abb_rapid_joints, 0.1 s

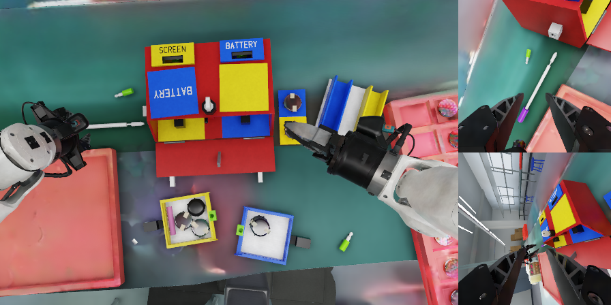R joints 38 -76 -100 -119 -167 5 72, 396 -76 245, 48 84 -26, -13 -23 -96, 38. L joints -33 -17 58 -105 -45 39 -22, 425 369 119, 34 0 -94, -82 -49 -29, 41. Camera 301 -1 868, 9 5 -99, 0 -100 -5
T_ROB_R: MoveAbsJ [37.8,-75.7,-99.7,-119.3,-167.1,4.9,72.3], vmax, fine, tool0;
T_ROB_R: g_MoveTo 37.7;
T_ROB_L: MoveAbsJ [-32.6,-16.9,58.3,-104.6,-44.8,38.5,-22.4], vmax, fine, tool0;
T_ROB_L: g_MoveTo 40.9;

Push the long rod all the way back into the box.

T_ROB_R: g_MoveTo 38.2;
T_ROB_L: MoveAbsJ [-33.8,-20.9,62.3,-96.1,-36.8,28.7,-34.1], vmax, fine, tool0;
T_ROB_L: g_MoveTo 42.2;
